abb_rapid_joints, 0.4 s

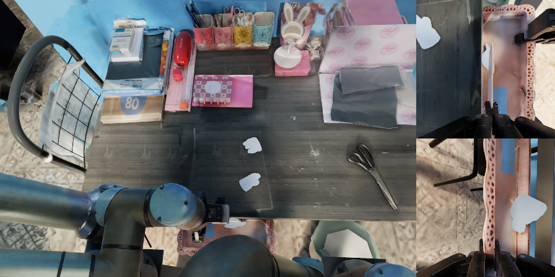R joints 173 -40 157 -219 -136 167, 95 -32 -55, 74 5 -67, 67 0 74, 11. L joints 0 -126 157 -126 -85 -178, 161 96 65, 9 -9 -99, -100 0 -9, 2. Camera 17 -2 863, 44 11 -89, 5 -99 -10
T_ROB_R: MoveAbsJ [172.9,-39.8,157.2,-219.4,-136.4,167.3], vmax, fine, tool0;
T_ROB_R: g_MoveTo 10.9;
T_ROB_L: MoveAbsJ [0.5,-126.5,157.0,-125.7,-84.8,-178.5], vmax, fine, tool0;
T_ROB_L: g_MoveTo 1.7;

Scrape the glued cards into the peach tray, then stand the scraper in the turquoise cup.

T_ROB_R: g_MoveTo 0.0;
T_ROB_L: MoveAbsJ [9.6,-123.1,152.4,-125.0,-88.5,-169.6], vmax, fine, tool0;
T_ROB_L: g_MoveTo 0.0;
